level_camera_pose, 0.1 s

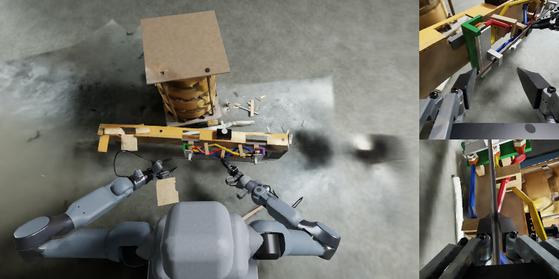R 89 1260 351, -66 20 73, 0 -96 27, 9. L -190 1181 310, 70 48 53, 60 0 -80, 54. Camera 1546, 1 93 36, 100 -1 0
R522815338434520573500404527009 L453795328570548553560500420054

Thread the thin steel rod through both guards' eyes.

R521815338434520572500404527000 L453795328570548553560500420055
